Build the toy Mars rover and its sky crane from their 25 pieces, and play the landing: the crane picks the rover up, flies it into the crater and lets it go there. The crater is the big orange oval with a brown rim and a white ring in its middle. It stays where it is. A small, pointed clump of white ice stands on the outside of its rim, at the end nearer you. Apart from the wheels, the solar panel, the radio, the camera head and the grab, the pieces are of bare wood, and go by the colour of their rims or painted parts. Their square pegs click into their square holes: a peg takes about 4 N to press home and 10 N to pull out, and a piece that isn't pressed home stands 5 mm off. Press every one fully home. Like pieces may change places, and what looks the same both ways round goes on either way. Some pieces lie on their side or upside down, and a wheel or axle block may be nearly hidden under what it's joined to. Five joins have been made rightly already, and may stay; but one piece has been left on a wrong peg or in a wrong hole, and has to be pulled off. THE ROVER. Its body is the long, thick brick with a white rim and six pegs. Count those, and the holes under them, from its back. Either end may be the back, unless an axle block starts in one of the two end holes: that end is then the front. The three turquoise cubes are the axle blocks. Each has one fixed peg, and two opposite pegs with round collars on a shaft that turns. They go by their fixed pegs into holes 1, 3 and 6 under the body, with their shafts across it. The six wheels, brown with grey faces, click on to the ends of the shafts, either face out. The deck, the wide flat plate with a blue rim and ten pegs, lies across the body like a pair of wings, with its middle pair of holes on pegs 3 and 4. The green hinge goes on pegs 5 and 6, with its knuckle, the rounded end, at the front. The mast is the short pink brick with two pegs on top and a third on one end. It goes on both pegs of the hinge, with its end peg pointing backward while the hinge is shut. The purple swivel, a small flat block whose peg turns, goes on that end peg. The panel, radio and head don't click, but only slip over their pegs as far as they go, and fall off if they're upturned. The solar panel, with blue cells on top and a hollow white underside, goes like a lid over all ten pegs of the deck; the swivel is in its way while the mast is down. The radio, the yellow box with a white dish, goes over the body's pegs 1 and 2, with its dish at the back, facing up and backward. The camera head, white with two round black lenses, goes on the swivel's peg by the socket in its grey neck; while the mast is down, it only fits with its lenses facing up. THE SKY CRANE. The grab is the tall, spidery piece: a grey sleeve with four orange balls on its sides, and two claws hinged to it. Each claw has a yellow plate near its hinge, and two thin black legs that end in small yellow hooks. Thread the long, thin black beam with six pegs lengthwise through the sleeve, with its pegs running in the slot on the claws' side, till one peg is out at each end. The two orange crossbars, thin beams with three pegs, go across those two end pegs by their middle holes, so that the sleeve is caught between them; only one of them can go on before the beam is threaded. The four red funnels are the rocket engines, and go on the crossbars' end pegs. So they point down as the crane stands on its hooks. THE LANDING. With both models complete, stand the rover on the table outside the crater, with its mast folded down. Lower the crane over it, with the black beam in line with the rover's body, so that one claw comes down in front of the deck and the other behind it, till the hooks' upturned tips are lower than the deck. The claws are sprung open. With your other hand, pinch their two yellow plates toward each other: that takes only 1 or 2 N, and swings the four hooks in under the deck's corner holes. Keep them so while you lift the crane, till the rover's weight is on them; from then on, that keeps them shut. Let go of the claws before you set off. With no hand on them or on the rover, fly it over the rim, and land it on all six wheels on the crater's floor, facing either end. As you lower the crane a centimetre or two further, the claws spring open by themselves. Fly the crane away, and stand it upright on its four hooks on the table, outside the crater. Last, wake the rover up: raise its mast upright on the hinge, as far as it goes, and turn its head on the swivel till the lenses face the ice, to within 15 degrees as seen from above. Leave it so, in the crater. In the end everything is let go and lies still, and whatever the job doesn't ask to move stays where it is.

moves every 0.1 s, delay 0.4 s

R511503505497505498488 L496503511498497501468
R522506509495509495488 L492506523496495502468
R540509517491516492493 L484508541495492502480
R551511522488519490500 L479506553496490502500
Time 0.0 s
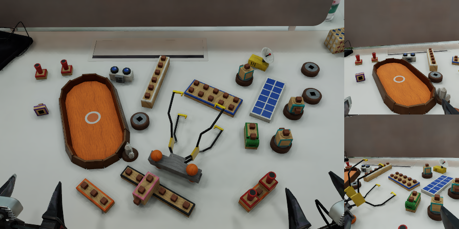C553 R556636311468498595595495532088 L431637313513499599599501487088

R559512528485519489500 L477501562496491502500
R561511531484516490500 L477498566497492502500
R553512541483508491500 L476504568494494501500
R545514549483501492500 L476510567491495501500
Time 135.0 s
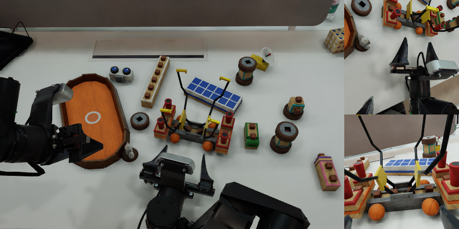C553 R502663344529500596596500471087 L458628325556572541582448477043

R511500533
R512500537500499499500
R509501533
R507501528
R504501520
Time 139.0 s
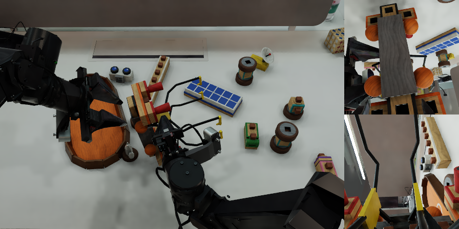C553 R490646351474508596513599496054 L469631347568570520478494597050

R503477501506503508490 L500500497
R503477502506503508490 L500500498
R503480501505503507490 L500500498
R502486501504502505490
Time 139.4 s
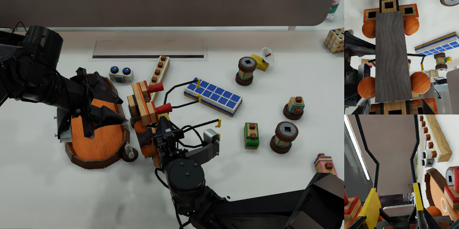C553 R489646350472508596507600494054 L469631348568570519475498597050

R500492500502501502490
R499497501
hold
hold
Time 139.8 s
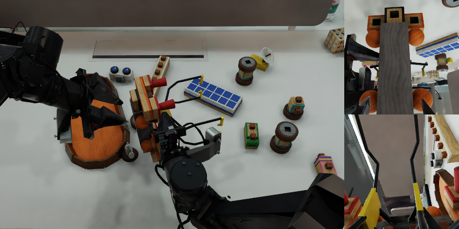C553 R490642350474502597502600498054 L469631347568571518475500597050

hold
hold
L506505501
L511511502
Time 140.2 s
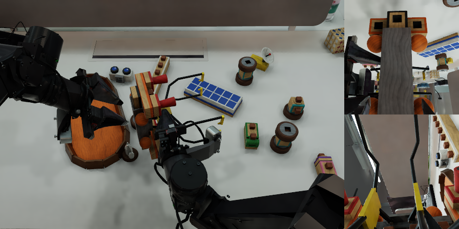C553 R490640351475501597500600499054 L469631347569571518475500597050

L514514503
L513515504
L510513505
L509512505
L507510504
L506509504
